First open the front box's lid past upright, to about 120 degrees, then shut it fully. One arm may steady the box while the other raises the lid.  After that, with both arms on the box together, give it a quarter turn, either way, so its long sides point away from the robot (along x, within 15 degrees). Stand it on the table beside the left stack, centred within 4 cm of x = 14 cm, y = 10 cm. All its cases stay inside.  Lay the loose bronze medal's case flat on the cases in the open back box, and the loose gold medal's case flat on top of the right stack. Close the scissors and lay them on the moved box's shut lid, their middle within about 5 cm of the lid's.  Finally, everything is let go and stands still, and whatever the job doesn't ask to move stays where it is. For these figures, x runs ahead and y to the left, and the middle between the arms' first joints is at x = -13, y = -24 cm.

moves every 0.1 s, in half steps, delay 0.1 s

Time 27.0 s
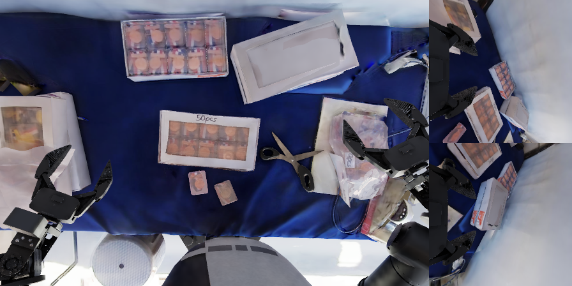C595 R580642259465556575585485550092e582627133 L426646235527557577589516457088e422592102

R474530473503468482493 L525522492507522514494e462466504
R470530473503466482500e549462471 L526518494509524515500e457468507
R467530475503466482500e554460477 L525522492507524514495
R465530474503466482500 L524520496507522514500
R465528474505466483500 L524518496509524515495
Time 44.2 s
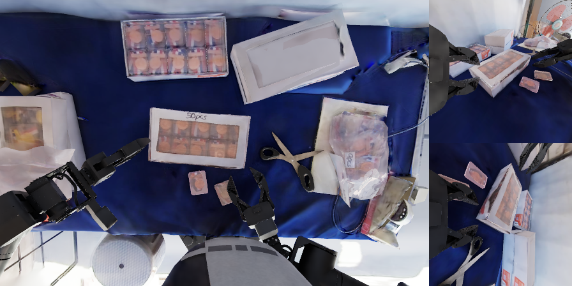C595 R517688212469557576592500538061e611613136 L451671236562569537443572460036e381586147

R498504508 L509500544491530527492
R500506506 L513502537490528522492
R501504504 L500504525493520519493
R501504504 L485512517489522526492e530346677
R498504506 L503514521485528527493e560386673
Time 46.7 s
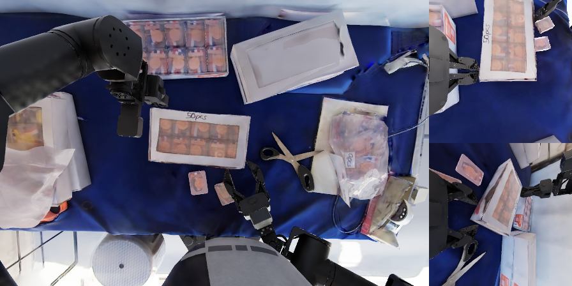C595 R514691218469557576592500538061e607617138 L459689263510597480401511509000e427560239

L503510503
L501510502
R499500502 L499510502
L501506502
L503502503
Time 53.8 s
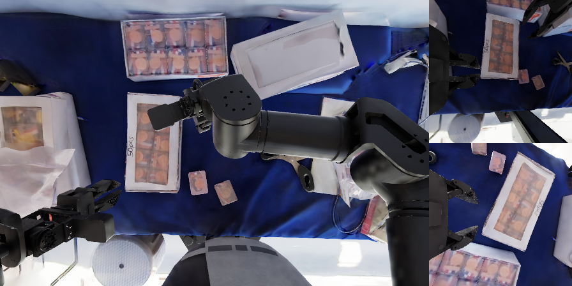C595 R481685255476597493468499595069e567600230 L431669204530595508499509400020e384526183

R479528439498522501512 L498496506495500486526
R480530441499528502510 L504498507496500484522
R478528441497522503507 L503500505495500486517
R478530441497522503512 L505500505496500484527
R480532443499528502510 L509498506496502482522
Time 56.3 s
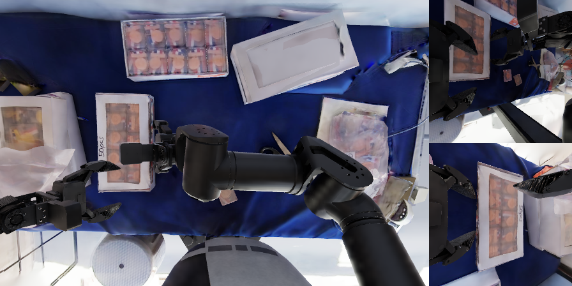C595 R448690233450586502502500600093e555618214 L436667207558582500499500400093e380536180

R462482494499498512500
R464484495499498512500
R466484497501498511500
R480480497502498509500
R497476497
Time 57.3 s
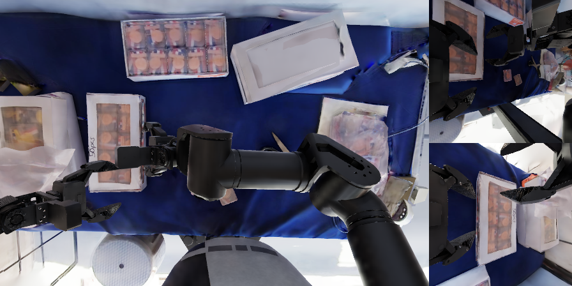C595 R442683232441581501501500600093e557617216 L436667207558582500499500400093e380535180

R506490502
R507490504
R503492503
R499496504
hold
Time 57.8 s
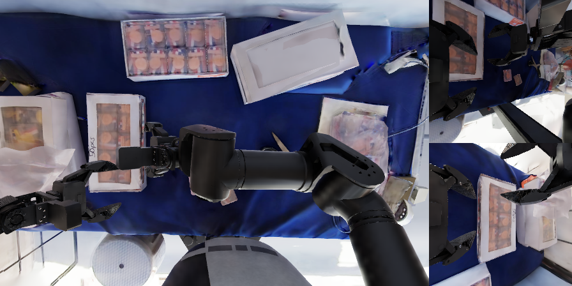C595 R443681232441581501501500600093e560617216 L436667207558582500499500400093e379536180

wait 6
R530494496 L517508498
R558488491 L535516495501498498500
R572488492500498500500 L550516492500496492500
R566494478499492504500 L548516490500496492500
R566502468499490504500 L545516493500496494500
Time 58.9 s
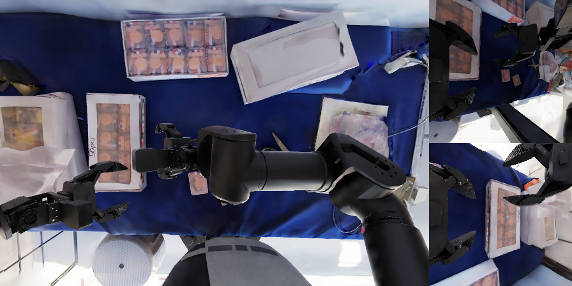C595 R454679231440580500500500600093e569617216 L441670206559581501501500400093e378540180

R568510460499488502500 L548516492500496494500
R538506473499492502500 L532508496
R540506473499492502500 L533508494
R551504464499490504500 L536514495501498496500
R567514458499488502500 L550516492502496492500
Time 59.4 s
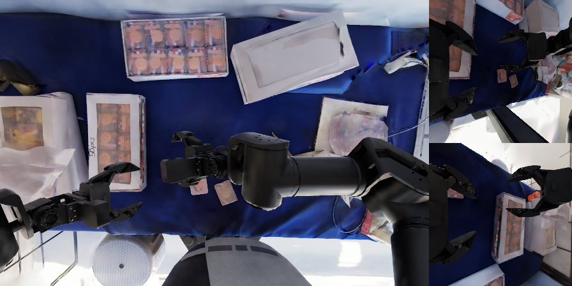C595 R467680223438578495492500600093e585615214 L449674205561579502503500400093e376547179

R539508471499492502500 L530510496
R539508471499492502500e543494478 L533508494499498496500
R549506463499488504500 L538512496501498496500
R567514451497488503500 L550514492500498494500
R541510469498492501500 L532508496
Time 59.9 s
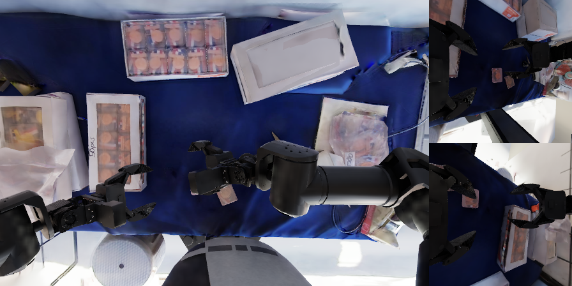C595 R479682216436576489483500599093e599611209 L458678203564577504506500400093e375555178

R541510469498492501500 L532508496502498494500
R549506463499490504500 L536514495502496494500
R569514456499488502500 L546516491500496494500
R541508469499492502500 L530508496
R541508471498492501500e533488469 L532506496501498496500
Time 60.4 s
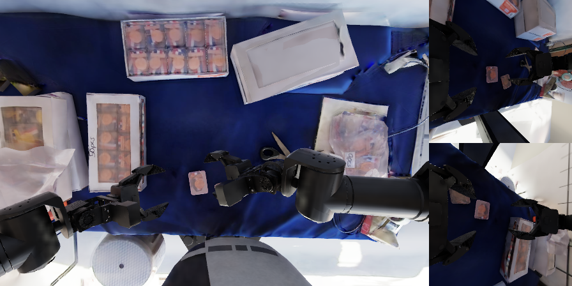C595 R491684207435574483475500597093e611606203 L466681202566574505508500400093e374565175

R549506463499490504500 L536514495501496496500
R561512458498490501500 L545512493500496494500
R540508467498492501500 L532508496
R531506475499494502500 L526506496501498496500
R531506475499494502500 L524506496
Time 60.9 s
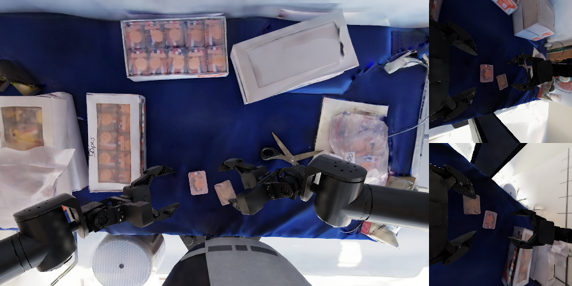C595 R501685201434572478468500595093e620601196 L473684201568573507511500401093e374573172

R534508474 L524506496
R526506478498496501500 L519506497501498496500
R522504481 L519502497
R518506486498496499500 L511506497
R514506487 L509504498
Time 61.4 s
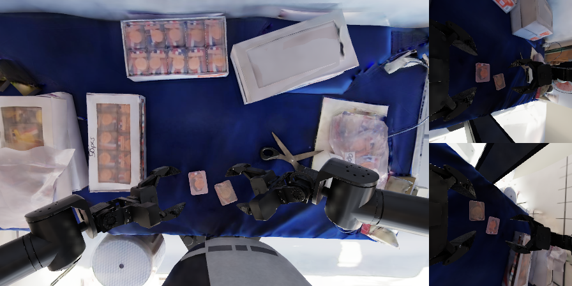C595 R507685197434571475464500593093e624598192 L477685201570571509512500401093e375578170

R511504490 L509502498
R513504491 L507502498
R511502488499498502500 L509502496
R509502488 L509502496
R511506490 L509500496499500498500
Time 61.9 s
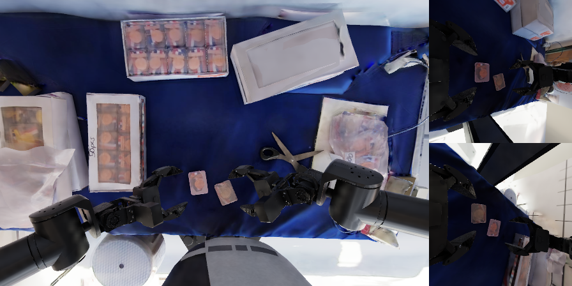C595 R510686195434571474463499593093e625597191 L478686200569571509512501401093e375580169

R506504491 L507498498
R504502493
R502502494
R502502494
R502502494
R502502494
R502500494
R502500494
R501502496
R501502496
R502500494
R502500494
R501502496
R488516491 L512516501
R478528488 L522528502
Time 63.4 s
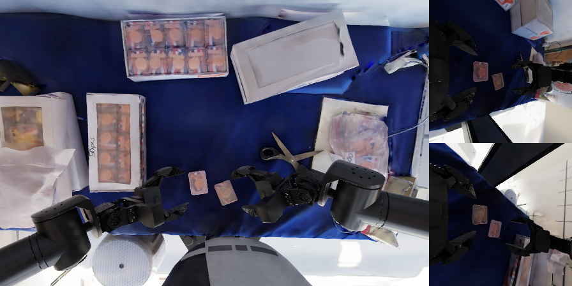C595 R510687195434571474463499593093e625597191 L480687200570571508512500401093e376582169

R477530484 L526528503
R487522488 L517518505
R490520489 L514516504
R492520492 L510518503
R492518490 L510516501
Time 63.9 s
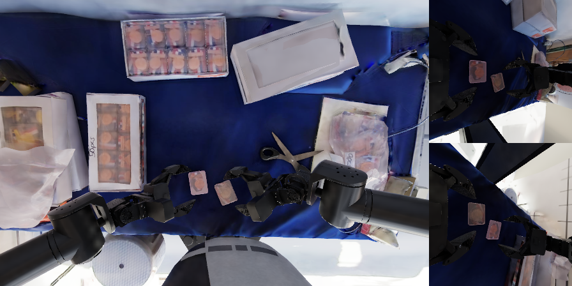C595 R506692193434571474463499593093e621602192 L484692201570571508512500401093e379590166

R494514490 L508512502
R496512491 L506510502
R496510493 L504510501
R496508493 L504508501
R496510493 L504508501
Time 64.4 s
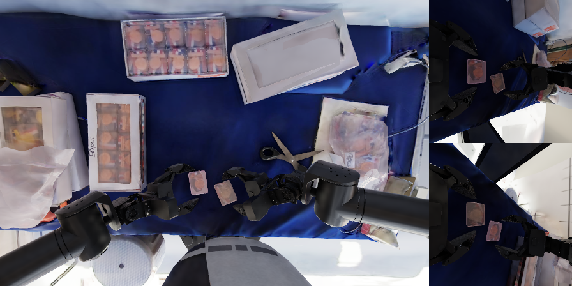C595 R504695192434571474463499593093e619604193 L486695201570571508512500401093e380594165

R496510493 L504508501
R498506493498498499466 L502506501502500501465
R500502494498498499466 L500502500502500501465
R501502496500498500470 L498502499500500500470
R501500496500500500485 L500502500500500500486
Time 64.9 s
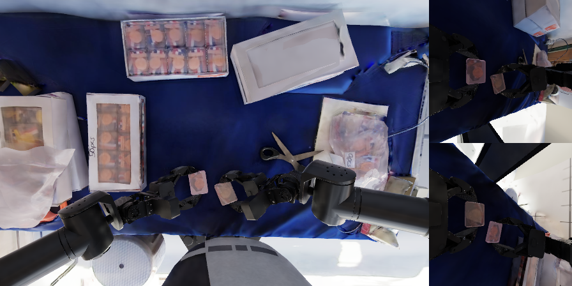C595 R503696192434571474462500593071e618605193 L487696201570571509512500401071e381596165

R501502496500500500489 L498502499500500500488
R503502497500500500489 L498502499500500500488
R501500496500500500489 L498502499500500500488
R501502496
R501502496
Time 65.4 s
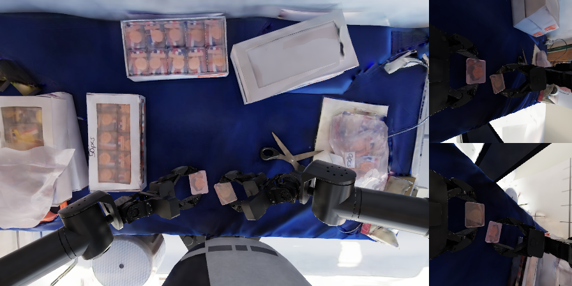C595 R503696192434570474463499593070e619605193 L487696201571570509512500401070e381596165

R502502494
R502502494
R502502494
R502500494
R503500497
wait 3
R507468514 L496470514
R512436526498502499490 L493440527499496502490
R514432555502510501490 L495438552502492499490
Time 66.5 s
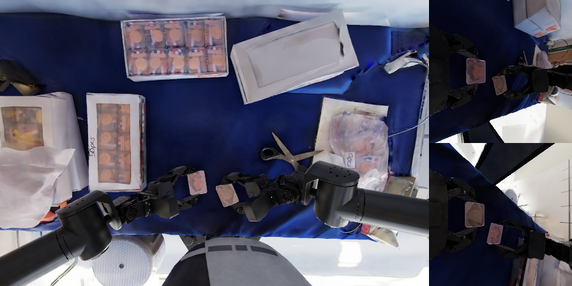C595 R505693192435571473463501593070e620603193 L485694202570571508513499401070e380594165

R520448567504514501490 L497458565503490497490
R525460569502514501490 L491472572502488499490
R513474547502508501490 L495478550504494501490
R512474549504508501490 L495480550504494501490
R519468555501512502490 L497476559501490498490
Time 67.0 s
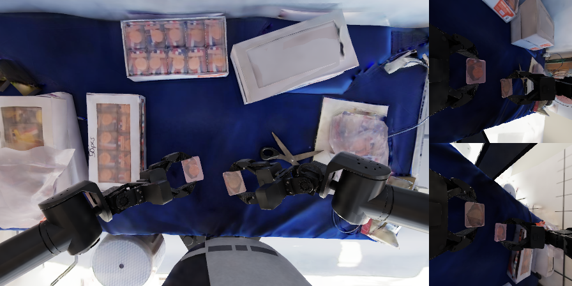C595 R510683204433571479471501596070e625595192 L483687214568572514521499402070e379590169

R526464573502516501490e516480486 L495474573503486497490
R516474550502510501490e509490488 L496482553504490499490
R514474547502510501490 L495482552502492499490
R519468553500512500490 L494478561501490498490
R525464571502516501490 L490476576504486499490
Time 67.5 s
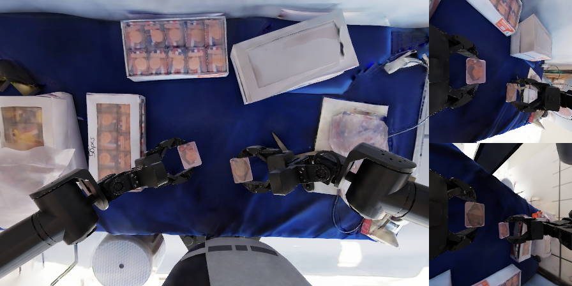C595 R515676216431571486481501598070e628591190 L481683227567571520530499405070e379591170

R516474550504510501490 L496480553504492499490
R518474548504510501490 L496480553502492499490e508518500
R520468557502512501490 L494478561501488498490e512524501
R526462573502514501490 L493474575502486499490
R517474552502510501490 L497482549502492499490
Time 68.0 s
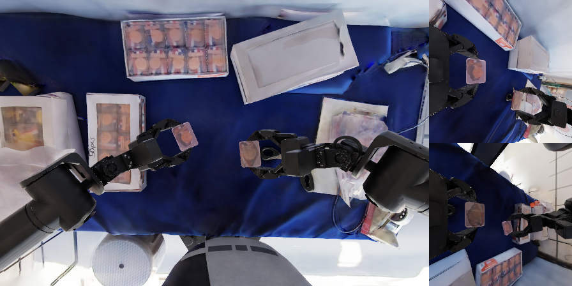C595 R520669229429570494492501600070e631586189 L478680242564571527540499408070e381595171

R519474553502510499490 L498478553502492499490
R522468558502514501490 L494478561501488498490
R526462573504516501490 L492472577505486497490
R518474550502510499490 L496478553504492499490
R518474550502510499490 L495482550502492499490
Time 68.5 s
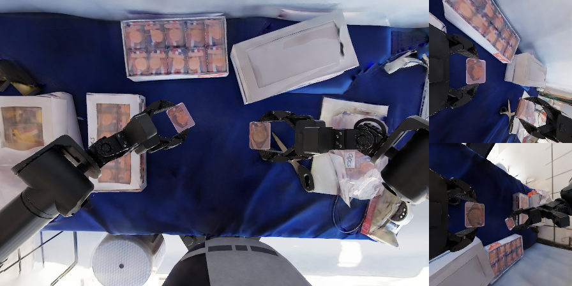C595 R526663242429571501503501600070e632583189 L475676255562571534548500412070e384599175

R520468557502512501490e501500498 L494480563501490498490
R527462571502514501490e500500500 L491476574502486499490
R516474548501510502490 L498478553502492499490e519524513
R516482548502510501490 L499484551502492499490e521526516
R524482560500514500490 L496486563502490499490
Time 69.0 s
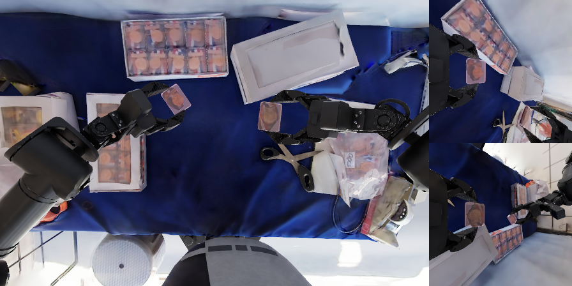C595 R531657254430571508512501599070e632582190 L473674268558572538555499417070e387604179

R528476576502516501490 L490484576502488499490
R517482552502510501490 L496488553502492499490
R517490552502508501490 L499492549502494499490
R523496562502510501490 L495498559501492498490
R530496576502514501490 L491498572502490499490
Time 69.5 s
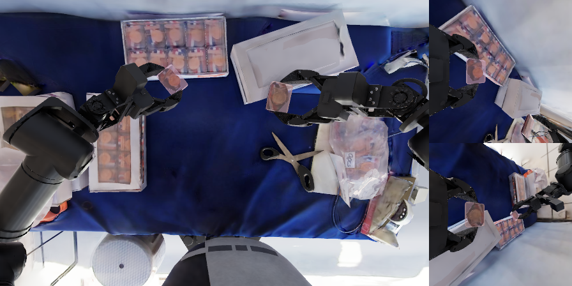C595 R537655267431571515522501598070e630583193 L470673282555571543562500422070e392609185

R517494552502510501490 L497496551502494499490
R517496552502510501490 L498498547501494498490
R518498556502510501490 L496500553501492498490
R522500558502510501490 L496498553502492499490
R516498548502508501490e487520511 L499498543
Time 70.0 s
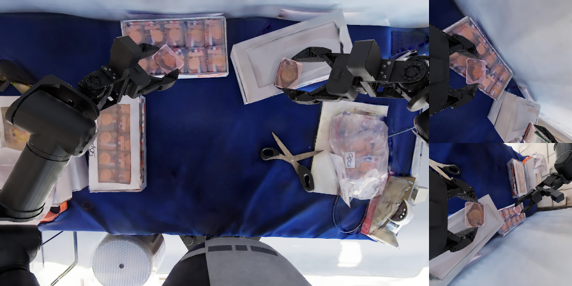C595 R542656281433571522531501595070e628585196 L468675295552571548568500427070e398612192

R510496532e490516506 L501498527500498500490
R503504519 L503504519e516512508
R504514516 L505508514e516514502
R503516513499502502490 L505510512
R502516509 L504508509
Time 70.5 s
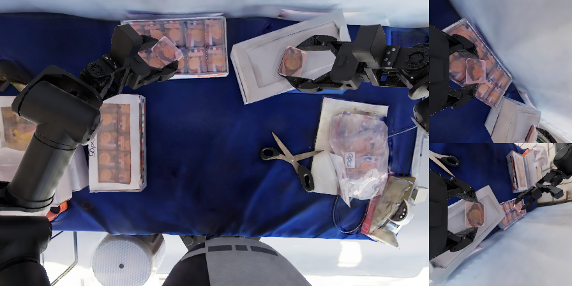C595 R545658287434571524534500594070e626588198 L467677301550571549569500428070e402614195

R500512506 L504506507
R500508506 L506502508
R500508506 L504502509
R501506504 L504500507502500499490
R498506501 L505500505
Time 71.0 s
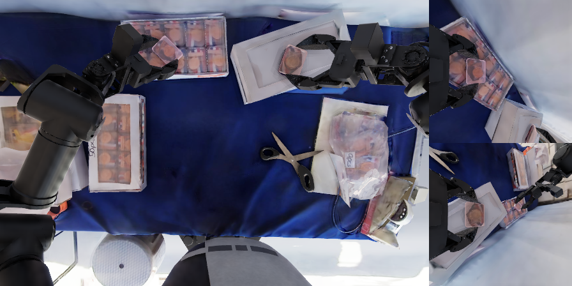C595 R546661289434571524535500594070e625590199 L466680302551571549570500428070e403615196

R498508501 L505502503
R498506501500500500520 L506502502502500501519
R498502501500502500520 L506498502500500500519
R498498501500502500516 L506496502501500498516
R498498499500500500507 L506494502502502499508
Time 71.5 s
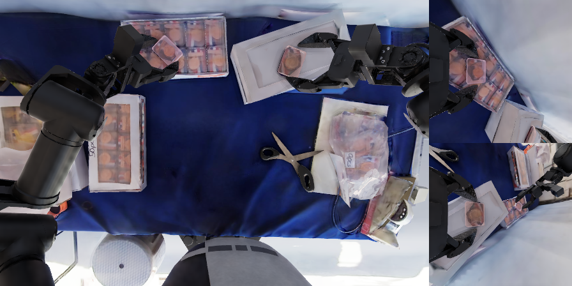C595 R546662289434571525535500594085e624590199 L466681302550571549570500429084e404616196

L506494502
R498496501 L504494501
R498496501 L504496501
R499496502 L504496501
L504496501
L504494501
R499498502 L504494501
R499498502 L504496501
L504496501
R499496502 L504496501
R499496502 L504494501
L504494501
L504496501
L502496501
L502496501
L502496501
L502496501
L502496501
L502496501
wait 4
R508468492500498500500 L506464485500506500500
R519436482501496498500 L511430468499512502500
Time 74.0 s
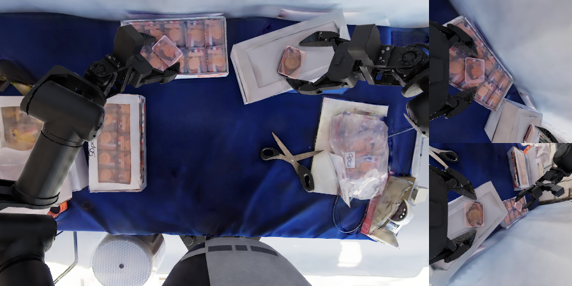C595 R546661288434571524535501594089e625589199 L467680301551571549569500428089e403615195

R526448472503492495480 L527446460501520504494
R524482457503488490480 L543484453502526507494
R519506451499490489484 L546510452500524506495
R518512449499490489477 L548512453499526504493
R521516445499488489482 L548510453500528506495
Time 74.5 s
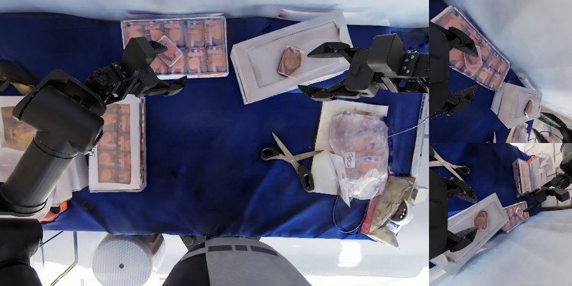C595 R551654280437575520528497596069e630582193 L476673291557573539554502416084e399611195

R518516449498488491486 L545510456500524506500
R516518448498488491478 L548510453501524504494
R519518445499486489483 L548510451500528506495
R518516447498488491487 L546510452498526506500
R519518445498488491480 L547508456501524504495e512506509
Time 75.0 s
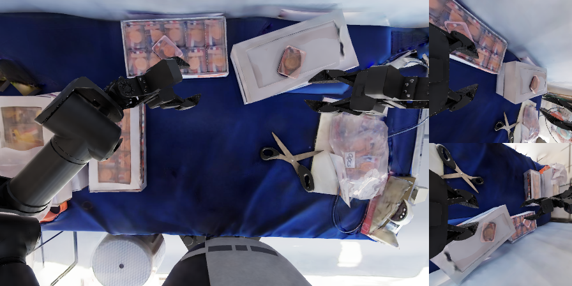C595 R557656268442580514517495598040e634578187 L487676278560576525534504406076e399610197

R523522438499486487483 L552510452501528504500
R522522442499486489488 L552508452499526504500
R520522441499486489485 L550508453499524504500
R523526438497486487488 L552508452501528504500
R518524441496488491491 L548510453501526504500
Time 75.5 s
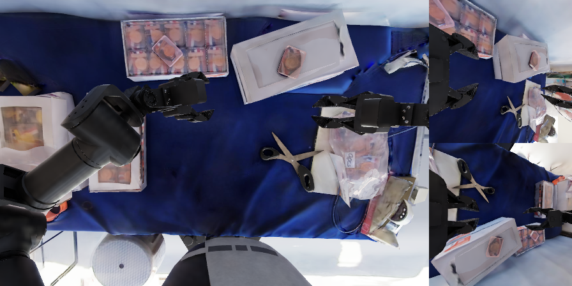C595 R562661255450586508505494600017e636573181 L498678267561579511512505401072e402611201

R519526443498488491493 L548508453500526506500
R525530438499486489495 L553510450500528506500
R520528441499488489500 L551508455499524504500
R518530441497488489493 L547510454499524504495
R518532439497486489495 L548510453500528506495
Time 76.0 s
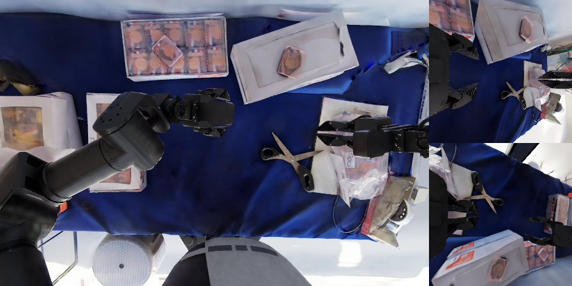C595 R568666241458591502493494600004e638569175 L510680255558581497489504401072e408612206

R519530443498488491500 L545510454501526504500
R519532443498488491500 L547510454501526504500e537512518
R522536440497486489500 L548514453500526506500e542512519
R517532442496488491500 L549510455499524504500
R517532442498488491500 L547510456499524504500
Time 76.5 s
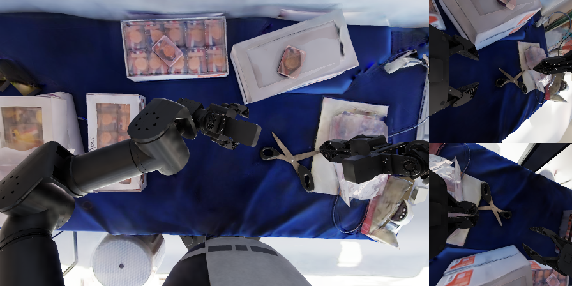C595 R574674229467594498481496598000e638566171 L522683242552584484466504406068e416613211

R517534442498488491500 L544512458500524506500
R515532444496490493500 L545510456500524506500
R507518465497494495500 L526506474501516502500
R508516471499494496500 L519506482501512502500
R510516471499494496500 L519508484499510504500
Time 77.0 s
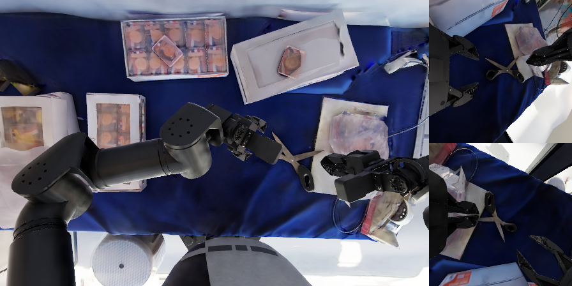C595 R577680219474596495473498596000e639565169 L531685233546585475450502414068e425614216

R509518467497494497500 L524504479499512502500
R505514474 L518504486501510502500
R506512479499496498500 L513504489501508502500
R505510481 L511504490499506502500
R502508484 L508504494499504502500
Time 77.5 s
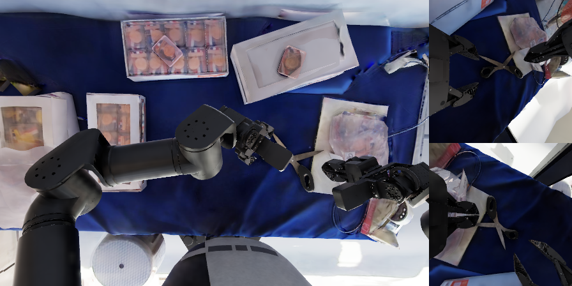C595 R579683214477597494469499595000e639564168 L535685229542586471443501418068e430614218

R504508486499498498500 L507504496502504501500
R504508486 L507502496502504501500
R500508484 L508502494499504502500
R502508484499498498500 L508502494499504502500
R501506488 L505502497
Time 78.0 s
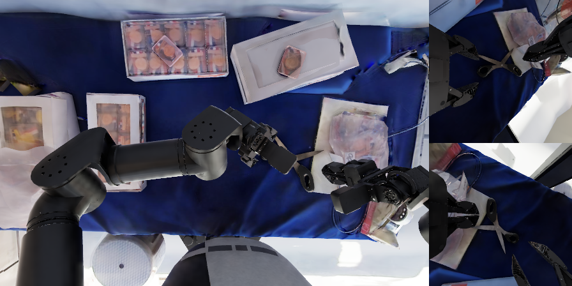C595 R580684212478597493467499595000e639564168 L537686227540586470440500420068e432614219

R498502491
R498502493 L501502504
R499502496 L501502504
R499502496
R499502496
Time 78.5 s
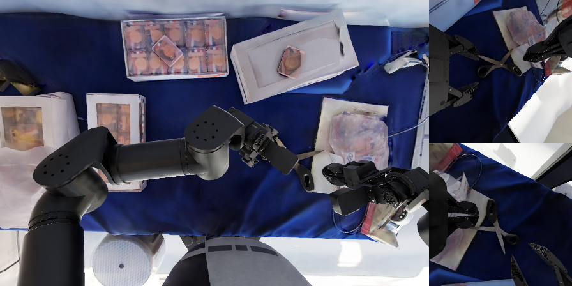C595 R580684211479598493467500594000e639564168 L537686227540587469439500421068e433614219

R499502496
R499502496
R499502496
R499502496
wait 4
R496518499 L508514494
R492532498 L513526491
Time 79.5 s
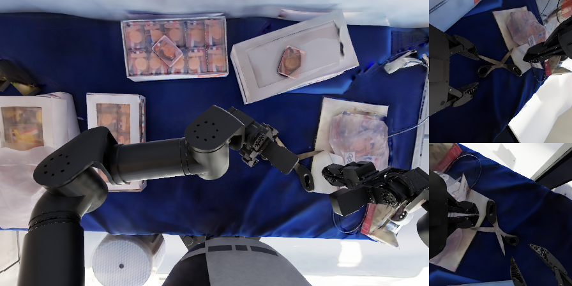C595 R580685211479598493467500594000e639565168 L537687227540587470439500421068e434614219

R491534496 L514530487
R495520497 L509522490
R498516499 L508518492
R500518500 L506516493
R499518498 L506516493
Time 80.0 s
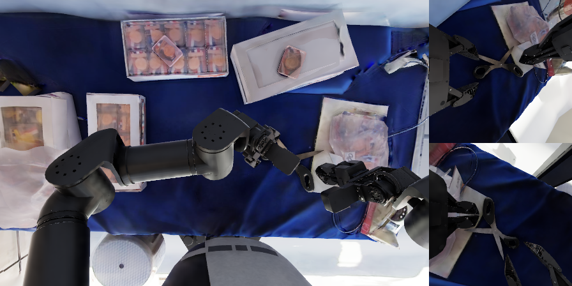C595 R578691210479597493467500594000e638569170 L540692225540587470439500421068e436616218

R499514498 L505514495
R500512500 L505512495
R502510501 L503510495
R502508501 L503508495
R501506498 L503508497
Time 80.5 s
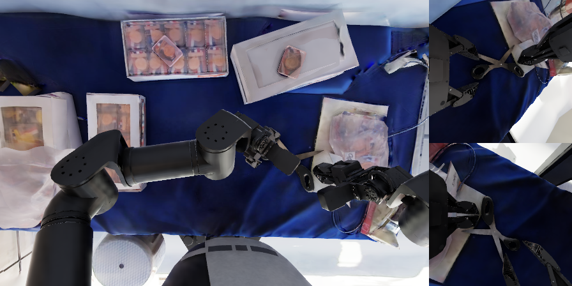C595 R577694210479597493467500594000e638572171 L541694225539587470439500421068e438617218

R499506498 L503510497
R499504498 L501508496500500500460
L501504496500500500460
L501500498501500498465
L501500498501500498480
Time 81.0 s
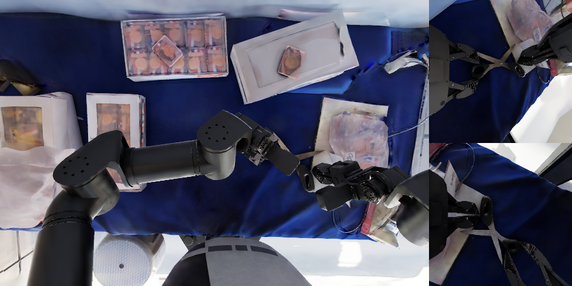C595 R577695209479597493467500594000e638573171 L541696224539587470439500421046e438617217

L501500498500500500480
L501500498500500500480
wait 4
R491500496499502502500 L494496498500496500490
R477500492499504504500 L488492499500492500490
R452498487497510512500 L469494494498482499490
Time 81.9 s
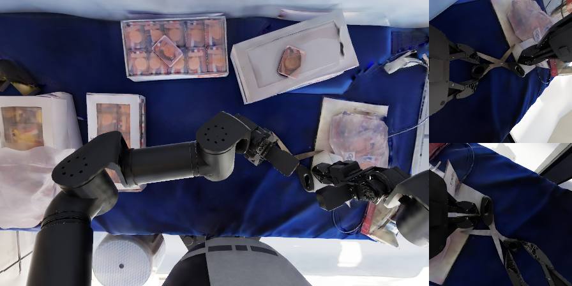C595 R576695209479597493468500595000e638573172 L540695224540587470440500420046e436617216

R433498489496514515500 L453496492499474498490
R428500489493516517500 L443498487498470499490
R426498491495516517500 L444498485500470500490
R427498495497516518500 L448496484501470498490
R422498496497516518500 L448496484499470498490
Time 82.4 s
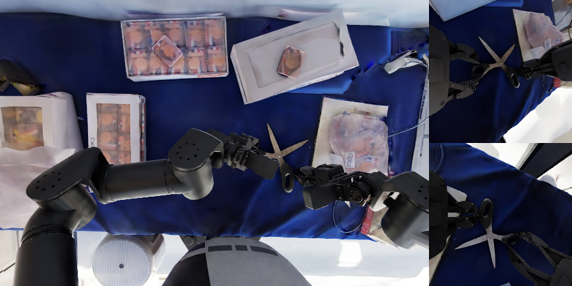C595 R560695207465593494481500598000e637578174 L528695222545587481461501408046e423620208

R424498499498516516500 L450496487499470498490
R423496501497516518500 L450496487498470499490
R452496500497510512500 L470498490498482499490
R454498502499510510500 L473498491498482499490
R439498505501514513500 L464496495501474498490
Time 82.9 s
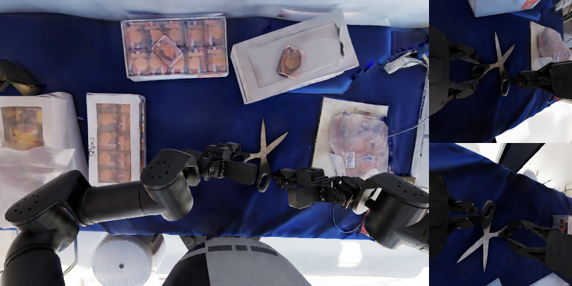C595 R544695207452588497494500600000e634585176 L517695220549587491482500402046e412622196

R452496500499508510500 L469498492500482500490
R454496502499510510500e489528493 L470498490498482499490
R438498508500516515500e486538492 L466498495501474498490
R450498501499510512500 L471500492500482500490
R458498501499508510500 L475498491498484499490
